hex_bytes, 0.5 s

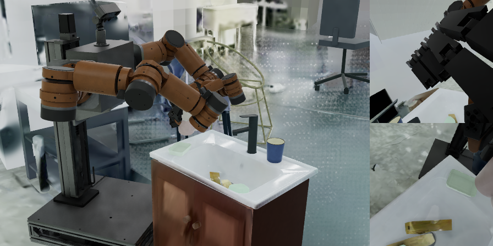R 1 624 1748, -49 85 19, -63 -19 -75, 100, tips -95 -62 158, -141 -169 150, -115 -189 151, -38 -91 42, -19 -109 35. L 17 630 1769, 24 16 -96, -94 -22 -27, 57, tips -89 66 155, -121 143 143, -89 156 149, -37 90 43, -19 109 35. Camera 778, 0 34 94, 100 0 0

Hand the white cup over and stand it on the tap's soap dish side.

7FD7E57CC7EE7F37F9569800800800800800800800800800800800800800800800800800800800800800A47800800800800800800800800800800800800800800800
